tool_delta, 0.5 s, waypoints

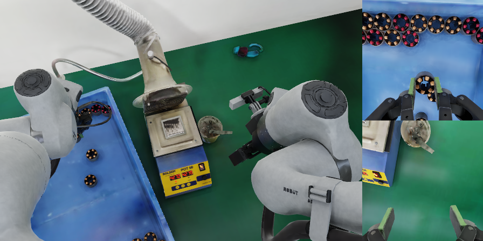R 177 720 337, -11 97 20, 86 -1 51, 90. L -314 816 429, -9 98 17, 87 -1 50, 34. Camera 893, 0 86 51, 100 0 0

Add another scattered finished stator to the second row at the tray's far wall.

R500500500500500500501 L528514563502498496466
